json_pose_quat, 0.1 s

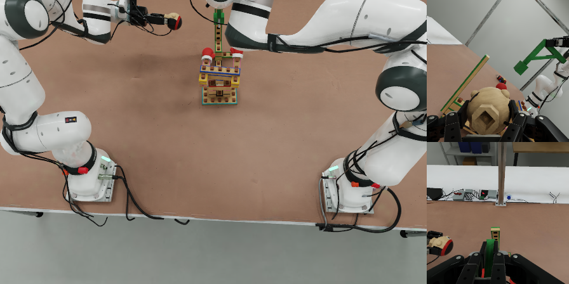R 484 20 438, 71 3 -70, 5 -100 1, 14. L 545 200 256, -7 -99 -8, -76 0 65, 65. Camera -307 -3 1138, 36 2 -93, 5 -100 -1
{"right": {"position": [0.484, 0.020, 0.438], "rotation": [0.004, -0.922, -0.024, -0.385], "gripper": 0.014}, "left": {"position": [0.545, 0.200, 0.256], "rotation": [0.625, 0.657, -0.331, 0.262], "gripper": 0.065}}

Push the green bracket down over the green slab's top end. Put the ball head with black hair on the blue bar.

{"right": {"position": [0.481, 0.016, 0.438], "rotation": [0.005, -0.923, -0.025, -0.385], "gripper": 0.000}, "left": {"position": [0.546, 0.199, 0.257], "rotation": [0.627, 0.655, -0.331, 0.262], "gripper": 0.025}}
